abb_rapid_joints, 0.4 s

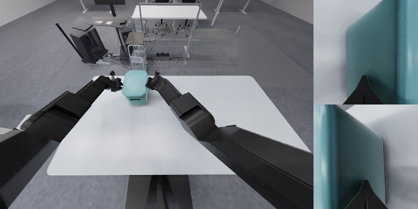R joints -38 -10 30 -47 -53 -19 42, 685 93 108, 43 54 -72, -1 -79 -61, 0. L joints 39 -31 -40 47 85 -8 -51, 680 273 104, 41 -55 -72, 0 -79 61, 0. Torso joints 14. Base. Camera 218 25 630, 50 0 -87, 0 -100 0
T_ROB_R: MoveAbsJ [-37.8,-10.0,29.6,-46.8,-53.3,-19.1,41.8], vmax, fine, tool0;
T_ROB_R: g_MoveTo 0.0;
T_ROB_L: MoveAbsJ [38.7,-31.4,-39.7,47.5,84.9,-7.6,-50.5], vmax, fine, tool0;
T_ROB_L: g_MoveTo 0.0;
Set_torso [14.4];
Set_base [0.0,0.0,0.0];

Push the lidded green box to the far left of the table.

T_ROB_R: MoveAbsJ [-37.8,-10.4,29.9,-46.7,-53.5,-19.1,41.7], vmax, fine, tool0;
T_ROB_L: MoveAbsJ [38.6,-31.7,-39.2,47.9,85.4,-7.5,-50.6], vmax, fine, tool0;
